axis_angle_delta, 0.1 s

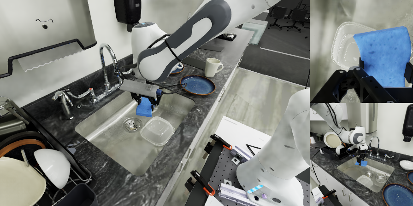R 515 56 72, -3 -1 -100, 96 28 -3, 60. Camera 203 456 543, 42 -63 -66, -81 -59 5

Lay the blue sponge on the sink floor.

position: -2.0 7.1 -4.0; rotation: 0.21 -0.71 -0.67 2.2; gripper: 2.0
